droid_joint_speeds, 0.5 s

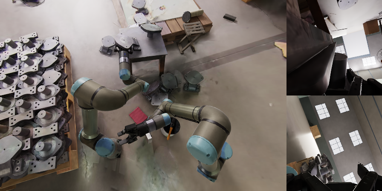R joints 142 -61 112 -255 -28 -227, 36 262 377, -42 88 20, 41 -1 91, 87. L joints 61 -61 104 -226 -55 20, 758 298 366, 99 13 2, -13 94 32, 63. Camera -25 115 1107, 41 2 -91, 2 -100 -2

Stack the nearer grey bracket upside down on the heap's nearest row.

[0.00, 0.00, 0.00, 0.00, 0.00, 0.00, 0.00, 0.00, -0.01, 0.00, 0.02, 0.00, 0.02, 0.28]
